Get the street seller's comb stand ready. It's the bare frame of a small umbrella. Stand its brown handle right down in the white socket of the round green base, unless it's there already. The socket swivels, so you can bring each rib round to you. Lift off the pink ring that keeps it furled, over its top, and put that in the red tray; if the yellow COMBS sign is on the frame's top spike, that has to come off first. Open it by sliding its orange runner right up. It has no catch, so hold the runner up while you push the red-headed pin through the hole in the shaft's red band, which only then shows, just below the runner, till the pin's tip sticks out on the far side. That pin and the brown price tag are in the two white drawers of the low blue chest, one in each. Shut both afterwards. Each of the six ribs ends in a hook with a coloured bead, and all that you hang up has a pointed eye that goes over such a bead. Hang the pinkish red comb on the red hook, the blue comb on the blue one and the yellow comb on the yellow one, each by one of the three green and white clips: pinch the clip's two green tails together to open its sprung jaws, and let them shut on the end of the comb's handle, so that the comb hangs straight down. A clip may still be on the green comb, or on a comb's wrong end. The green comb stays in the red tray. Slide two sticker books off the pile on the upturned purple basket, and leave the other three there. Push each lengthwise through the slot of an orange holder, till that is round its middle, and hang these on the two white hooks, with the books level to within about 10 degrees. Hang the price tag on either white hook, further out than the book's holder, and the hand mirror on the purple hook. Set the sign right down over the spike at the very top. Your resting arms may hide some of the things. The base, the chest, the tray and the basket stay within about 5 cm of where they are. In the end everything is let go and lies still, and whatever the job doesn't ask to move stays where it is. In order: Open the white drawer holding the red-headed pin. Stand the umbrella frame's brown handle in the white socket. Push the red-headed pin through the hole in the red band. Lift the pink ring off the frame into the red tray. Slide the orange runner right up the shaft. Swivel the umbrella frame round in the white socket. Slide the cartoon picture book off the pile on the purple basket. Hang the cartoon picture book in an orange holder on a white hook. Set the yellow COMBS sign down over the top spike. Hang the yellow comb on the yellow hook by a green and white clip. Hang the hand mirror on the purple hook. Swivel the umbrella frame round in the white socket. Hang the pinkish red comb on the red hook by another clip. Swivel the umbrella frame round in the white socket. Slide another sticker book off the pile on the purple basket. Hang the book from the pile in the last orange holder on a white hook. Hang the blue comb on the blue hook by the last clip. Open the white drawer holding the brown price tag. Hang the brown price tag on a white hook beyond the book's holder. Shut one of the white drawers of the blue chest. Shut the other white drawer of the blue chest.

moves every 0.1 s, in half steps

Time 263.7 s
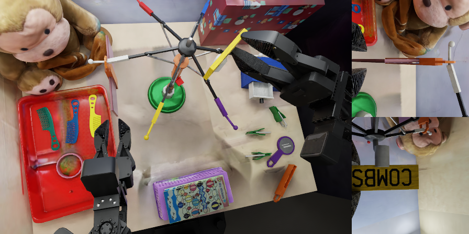C576 R536573300411502547501400505035e659580213 L480628270490552585599500512022e463607140

R430478581514492498490
R444498568508496501490e424534564 Le488494497
R459506556e441524543 Le486494498
R482506532
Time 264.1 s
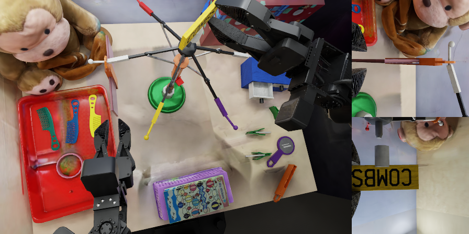C576 R526572312410500544501400500035e646586225 L480628270490552585599500512022e462607140

R494500513
hold
hold
hold
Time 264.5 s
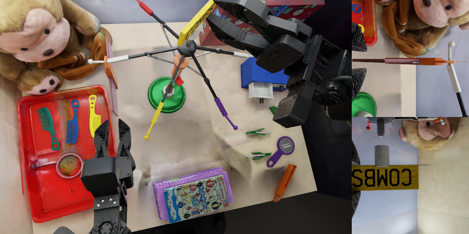C576 R526572313410499544501400500035e645586226 L480628270490552585599500512022e462607140

hold
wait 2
R500506500
R502510500
R502514500
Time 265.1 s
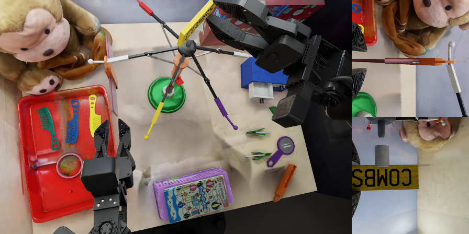C576 R526573313410499544501400499035e645586226 L480628270490552585599500512022e462607140

R502512500
R502512500
R502512498
R502518498
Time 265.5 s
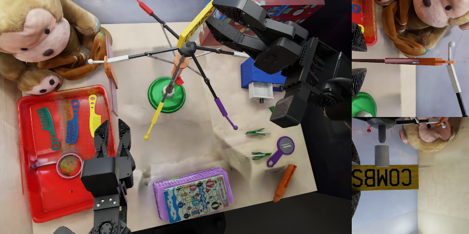C576 R526575313410499544501400499035e645586226 L480628270490552585599500512022e462607140

R500514500
R500514500
R500512500
R500516498
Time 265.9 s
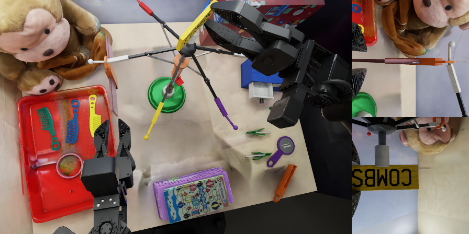C576 R526577313410499544500400499035e645586225 L480628270490552585599500512022e462607140

R500512500
R500512498
R502514500
R502516500
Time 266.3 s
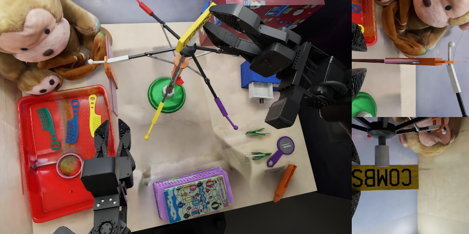C576 R526578313410499544501400499035e645587225 L480628270490552585599500512022e462607140

R500514500
R500512498
R500514498
R502518500
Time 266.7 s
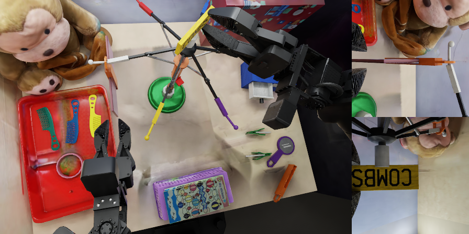C576 R526580313410499544501400499035e645587225 L480628270490552585599500512022e462607140

R500514500
R500508500
hold
hold
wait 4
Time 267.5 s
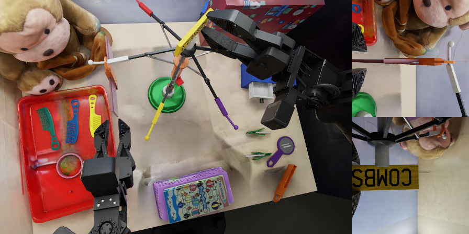C576 R526582313410499544501400500035e645588224 L480628270490552585599500512022e462607141

R502502500500500498515 L484518498490498499513
R502502500500500498515 L468534498480496498513
R500500500500500500513 L439552505470492499510
R500498500500500500506 L424564509460490497500
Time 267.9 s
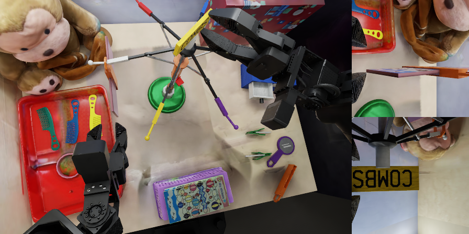C576 R526582313410500544500400500048e646587224 L474639269490568573599501513034e464610150

R521500488 L429574524462488498500
R545500477 L441574541468486496500e496508606
R571516462493506493494 L463586544472488495500e476494582
R582534449485510488494 L468594547478490495500
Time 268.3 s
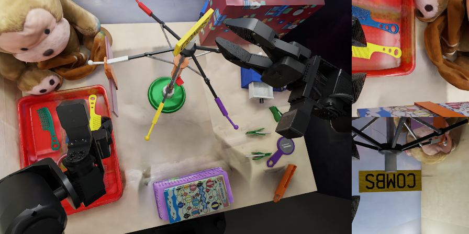C576 R537584308412504547497400503046e654583217 L463655276486582555598502522034e464612169

R578562439476516479495 L469596541486490496500
R570584438469520472500 L462596534494490497500
R561588428465520470500 L465576522500494498500e470488501
R562588431465522470500 L471560511500496498500e476490495
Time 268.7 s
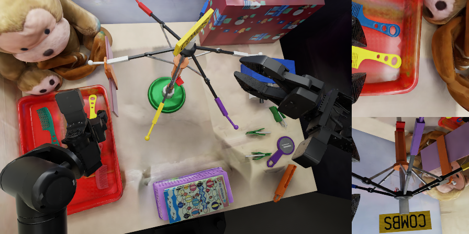C576 R552600298424531557481406526043e667571205 L456671283485584552596500528034e460610173

R561584428465520472500e536444464 L484532502
R561586428465520472500e525454473 L496514498
R562584433465522470500
R560584430465522470500
